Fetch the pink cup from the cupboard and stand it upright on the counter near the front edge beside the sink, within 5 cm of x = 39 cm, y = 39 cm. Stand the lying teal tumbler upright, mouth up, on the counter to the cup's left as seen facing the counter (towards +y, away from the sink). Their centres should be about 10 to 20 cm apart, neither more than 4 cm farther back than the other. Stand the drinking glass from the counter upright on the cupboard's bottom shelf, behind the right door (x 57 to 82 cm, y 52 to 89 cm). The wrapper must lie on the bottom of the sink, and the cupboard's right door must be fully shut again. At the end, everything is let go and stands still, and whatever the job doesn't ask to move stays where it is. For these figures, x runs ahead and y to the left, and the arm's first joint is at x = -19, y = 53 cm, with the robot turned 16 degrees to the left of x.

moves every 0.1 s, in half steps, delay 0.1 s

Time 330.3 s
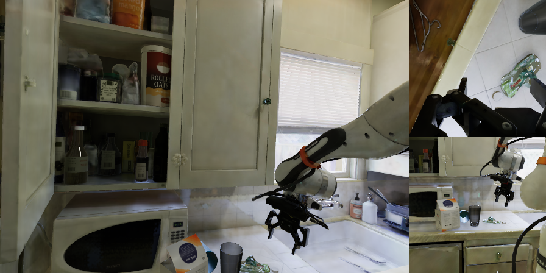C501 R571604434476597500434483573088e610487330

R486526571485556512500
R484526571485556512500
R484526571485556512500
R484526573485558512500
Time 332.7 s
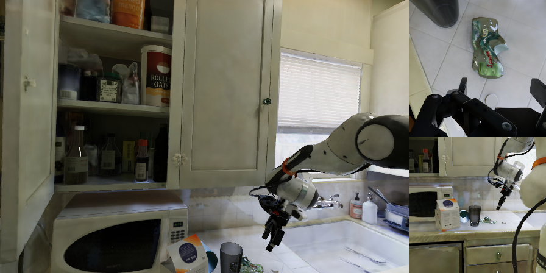C501 R565616460460592504510500599088e604500353

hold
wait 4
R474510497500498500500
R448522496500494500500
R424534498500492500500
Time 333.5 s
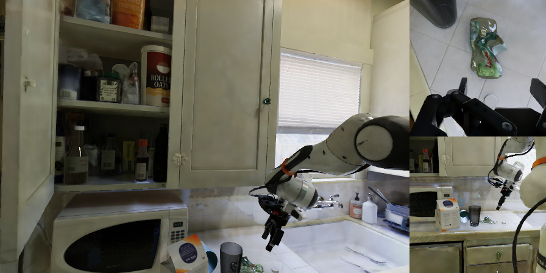C501 R564617460460591504510500599088e603500354

R407542500500490500500
R405546506502490500500
R409548508502492500500
R412550511504492500500
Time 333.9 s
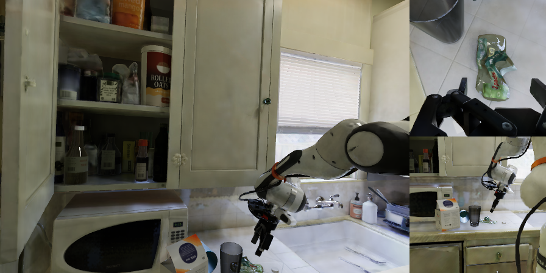C501 R552622459460591501505502600088e599504357

R418548511504492500500
R440536512
R457540511
R469542511
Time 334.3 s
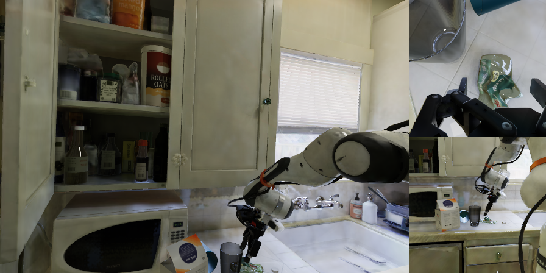C501 R541629459460591499501501600088e594509360

R475542509
R477538508
R481532508
R483528506
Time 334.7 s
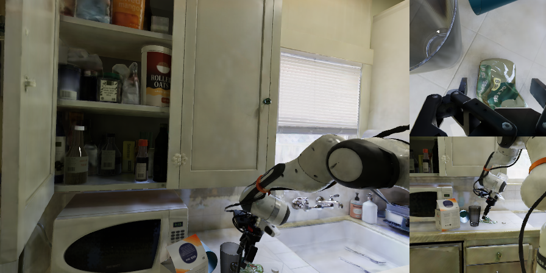C501 R539635459460592499501502600088e593512363

R485522506
R487520507
R487520505
R489520505
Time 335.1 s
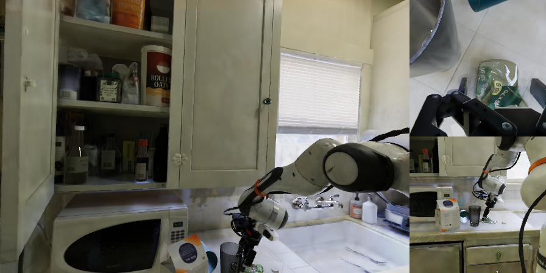C501 R538639459460592499502502600088e592515365

R489518505
R490512503
R490506503504496500500
R490502503504496502500
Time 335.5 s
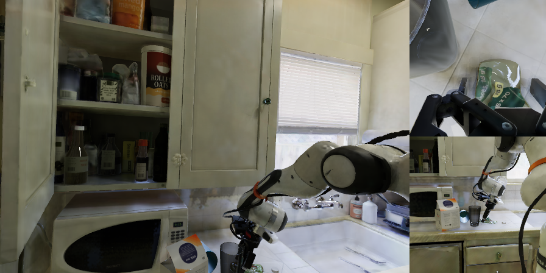C501 R538641460460592499502502600088e591516365

R492500503504496502500
R492500503504496502500
R492500501504496500500
R494500501504496500500
